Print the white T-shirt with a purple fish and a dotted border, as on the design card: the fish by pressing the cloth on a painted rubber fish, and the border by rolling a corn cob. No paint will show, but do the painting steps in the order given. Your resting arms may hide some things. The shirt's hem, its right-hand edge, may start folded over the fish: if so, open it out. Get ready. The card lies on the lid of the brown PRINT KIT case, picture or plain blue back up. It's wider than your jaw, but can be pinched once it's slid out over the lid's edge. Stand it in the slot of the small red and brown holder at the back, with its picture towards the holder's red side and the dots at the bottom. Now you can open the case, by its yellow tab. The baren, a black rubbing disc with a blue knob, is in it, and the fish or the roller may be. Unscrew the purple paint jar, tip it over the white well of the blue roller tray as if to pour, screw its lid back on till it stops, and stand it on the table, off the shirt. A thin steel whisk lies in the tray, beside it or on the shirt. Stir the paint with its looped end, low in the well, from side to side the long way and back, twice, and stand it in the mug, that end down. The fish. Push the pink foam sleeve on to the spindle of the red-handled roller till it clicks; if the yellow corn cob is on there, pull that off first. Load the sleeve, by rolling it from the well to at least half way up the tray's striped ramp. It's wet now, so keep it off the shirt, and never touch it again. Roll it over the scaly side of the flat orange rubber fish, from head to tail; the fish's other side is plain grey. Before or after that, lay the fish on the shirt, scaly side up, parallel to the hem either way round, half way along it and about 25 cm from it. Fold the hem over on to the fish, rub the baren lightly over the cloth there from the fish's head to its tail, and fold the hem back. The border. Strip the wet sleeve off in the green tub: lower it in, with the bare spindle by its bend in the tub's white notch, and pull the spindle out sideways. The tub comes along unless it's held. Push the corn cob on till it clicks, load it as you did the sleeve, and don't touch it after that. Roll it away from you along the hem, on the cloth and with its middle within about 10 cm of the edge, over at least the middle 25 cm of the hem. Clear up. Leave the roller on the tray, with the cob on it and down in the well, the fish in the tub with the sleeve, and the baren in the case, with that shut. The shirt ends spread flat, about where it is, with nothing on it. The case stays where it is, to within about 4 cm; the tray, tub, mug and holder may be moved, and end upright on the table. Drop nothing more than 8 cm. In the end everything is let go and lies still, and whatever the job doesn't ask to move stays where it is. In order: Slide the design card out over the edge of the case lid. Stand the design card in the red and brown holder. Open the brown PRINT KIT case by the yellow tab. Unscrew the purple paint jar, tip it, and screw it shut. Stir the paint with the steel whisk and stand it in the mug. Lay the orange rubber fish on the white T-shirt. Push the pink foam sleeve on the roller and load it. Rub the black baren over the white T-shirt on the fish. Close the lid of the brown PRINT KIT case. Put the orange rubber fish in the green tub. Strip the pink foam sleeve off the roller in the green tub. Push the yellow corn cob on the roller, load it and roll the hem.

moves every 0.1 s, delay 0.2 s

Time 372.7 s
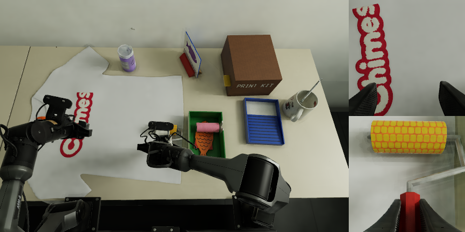C567 R498702310503594535600500490020 L428673317510589545598500478067

R501504528
R501504531
R501504533
R500504527
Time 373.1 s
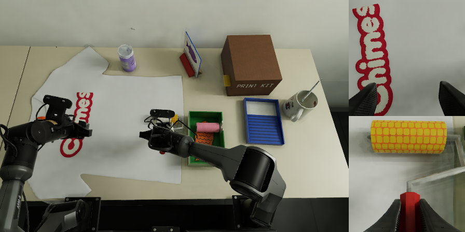C567 R498702320504594535600499491020 L428673317510589545598500478067

R501504530
R501505533
R501505526
R502505529
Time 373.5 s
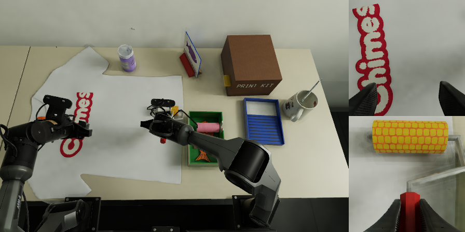C567 R498702331503594535600500491020 L428673317510589545598500478067

R502504533
R502504526
R503505529
R503505532
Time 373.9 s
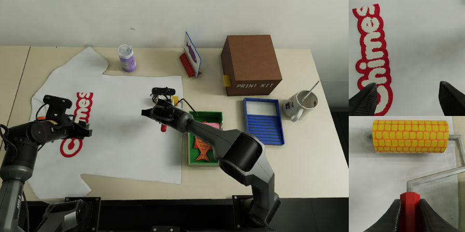C567 R499702342503593535600501491020 L428673317510589545598500478067

R502505526
R503505525
R502505526
R501504518
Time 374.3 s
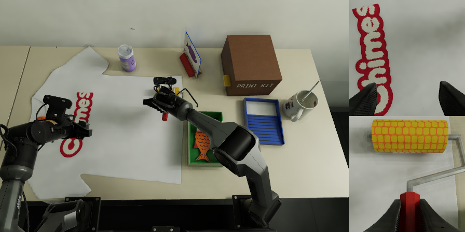C567 R500702351502593536600501492020 L428673317510589545598500478067

R502505508
R501492500
R500479498
R505465495499500500490
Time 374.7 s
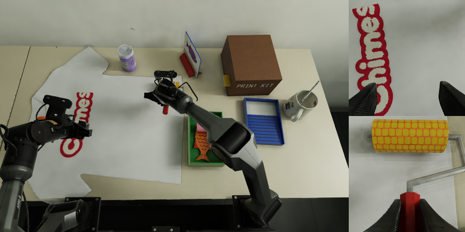C567 R500702356503594535600500492020 L428673317510589545598500478067

R508454493
R516456487506496500490
R522461482510493499490
R526471480512492497490
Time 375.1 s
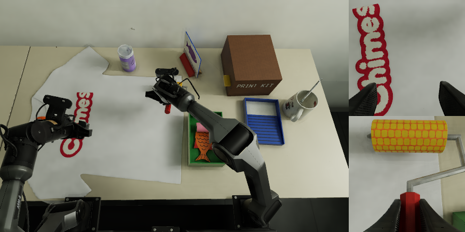C567 R504693353506594533600497491020 L428673317510589545598500478067

R526480479512490497490
R526483478512490498490
R527484478512489499490
R517486486510492500490
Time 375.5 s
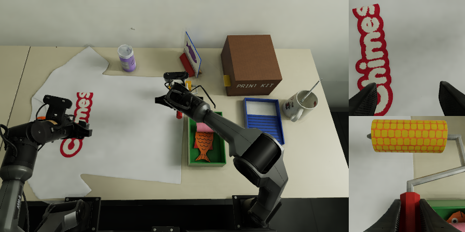C567 R515687345508590542600491500020 L428673317510589545598500478067

R518487486510492501490
R521487484510491502490
R527487479511489502490
R518489486509492502490
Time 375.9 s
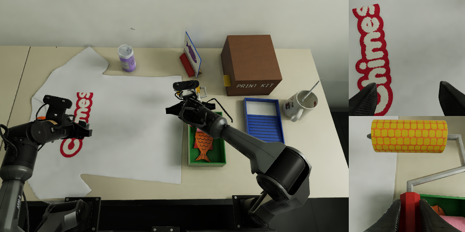C567 R524684338506586550599488507020 L428673317510589545598500478067

R519489487510492503490
R523490486511492504490
R529489481512491504490
R520491488509493504490
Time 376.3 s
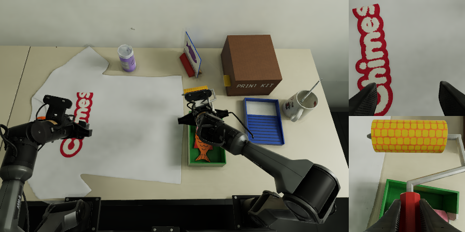C567 R532682332501581558598488515020 L428673317510589545598500478067

R522492489509494504490
R525492487510494505490
R532493483512494506490
R522494489509496505490
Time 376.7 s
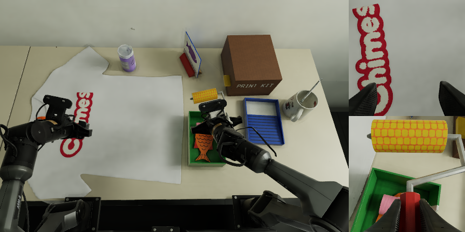C567 R542680327495575565597489520020 L428673317510589545598500478067

R523494490510498505490
R526494489511499505490
R533495485513499506490
R523496490510499504490
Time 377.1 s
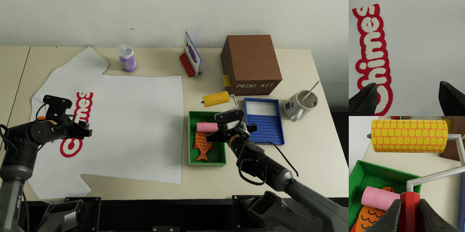C567 R553679322492568573597490520020 L428673317510589545598500478067

R523497492510501503490
R527497493511503503490
R535498491513505503490
R523499493509503503490
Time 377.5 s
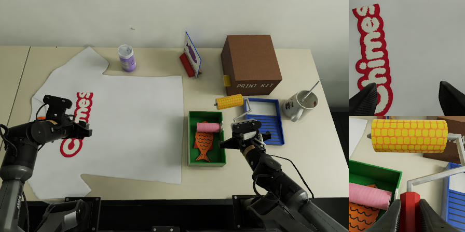C567 R564679319493560580598491515020 L428673317510589545598500478067

R523502497505505501490
R527504501501507500490
R536506502500510499490
R523504502500506499490
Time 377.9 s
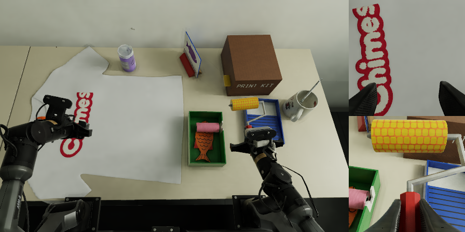C567 R575681317501554584599491505020 L428673317510589545598500478067

R520509508496505502490
R521515514493505504490
R528517519491506505490
R527515524491503505490
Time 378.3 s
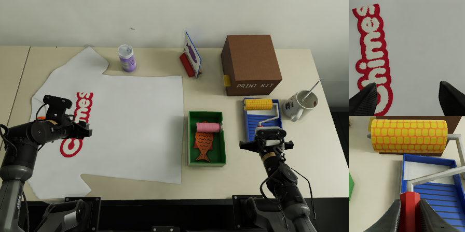C567 R587686319511560579599490494020 L428673317510589545598500478067

R525516527492501507490
R523517529492499509490
R514510521496499507490
R510515518498498506490
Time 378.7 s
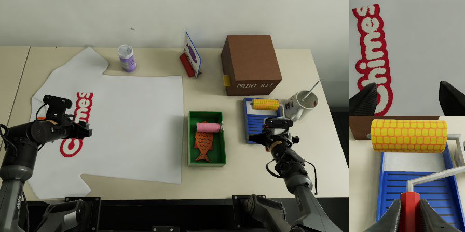C567 R595693325510570571599494491020 L428673317510589545598500478067

R508520515500498505490
R508520515501498504490
R506516513504499503490
R502512511505499502490
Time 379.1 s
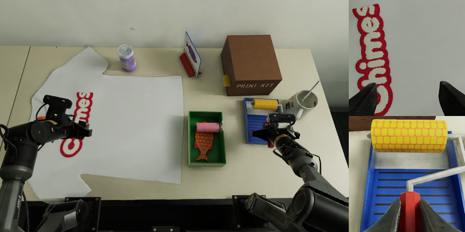C567 R599701328505575566600498494020 L428673317510589545598500478067

R500510510506499501490
R499510507505500501490
R499507505505501501490
R500505505505501501490
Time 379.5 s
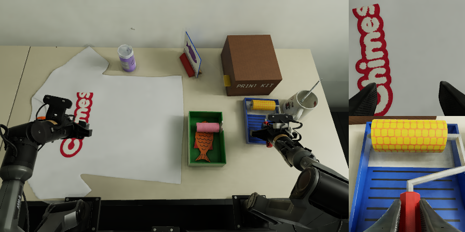C567 R599707330504574567600499495020 L428673317510589545598500478067

R499504505505501501490
R499504505505500501490
R499504505505501501490
R500502505505501501490
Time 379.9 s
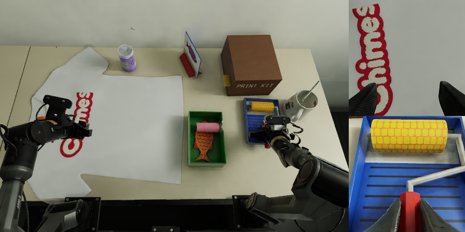C567 R599710330504573568600499495020 L428673317510589545598500478067

R500500503504501501490
R500499502503501501490
hold
hold
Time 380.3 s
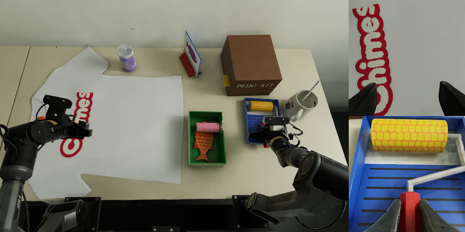C567 R599711331504572570600500495020 L428673317510589545598500478067

hold
hold
R501498501
R501498501
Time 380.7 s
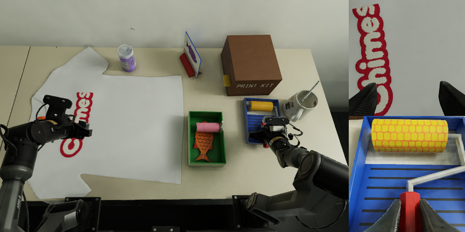C567 R599711331504571570600501494020 L428673317510589545598500478067

hold
hold
hold
hold
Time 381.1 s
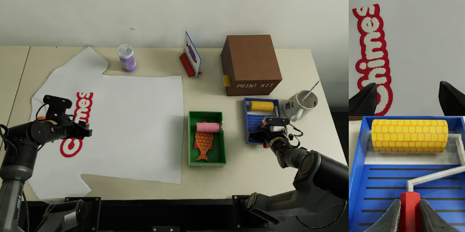C567 R599711331504571571600501494020 L428673317510589545598500478067

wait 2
R500500501500500500523
R500500501500500500523
R500500500500500500515
hold
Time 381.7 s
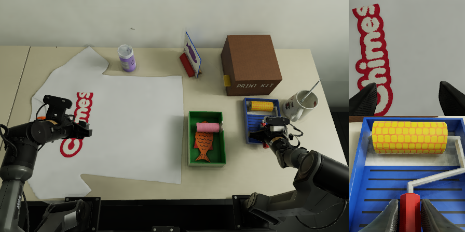C567 R599710332504570571600501494040 L428673317510589545598500478067

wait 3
R499490491
R499479484498500500500
R495468477498500499500
R490465473498500497500
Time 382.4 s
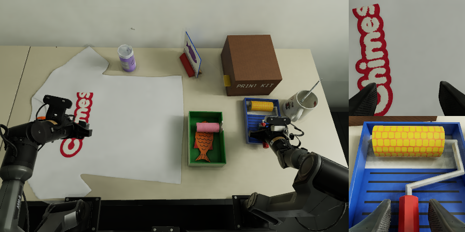C567 R600707331504569572600501493041 L428673317510589545598500478067

R487470476498500489500
R485475481499499482500
R476472485496496481500
R470466486493495483500
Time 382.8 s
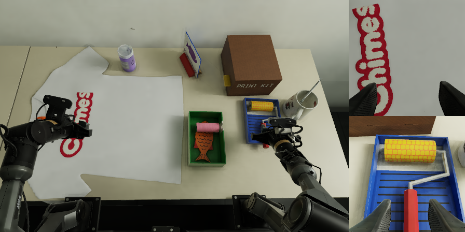C567 R596694325510567573599490495041 L428673317510589545598500478067

R467464487486496494500
R467462488481497503500
R468469489479497512500
R470474488479497515500
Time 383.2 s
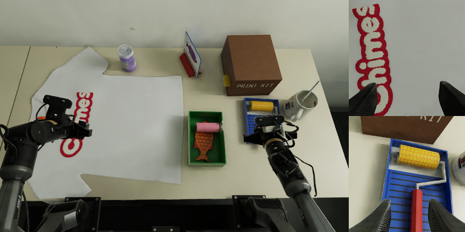C567 R585681322514575564598480502041 L428673317510589545598500478067

R474480490482496516500
R479485492483496515500
R487493494489497510500
R492498496494498505500
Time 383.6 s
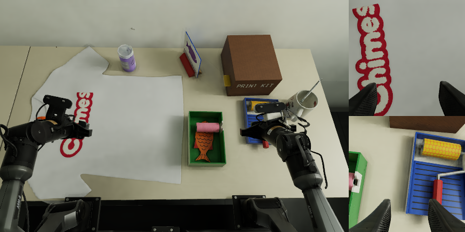C567 R578674319500586551600496507041 L428673317510589545598500478067

R497501498497499502500
hold
hold
hold
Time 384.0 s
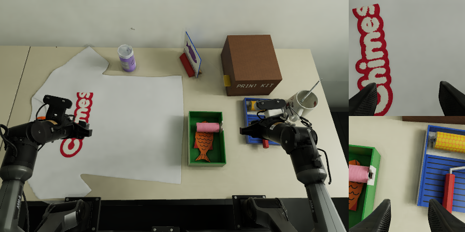C567 R576673318496588547600500509041 L428673317510589545598500478067

hold
hold
hold
hold
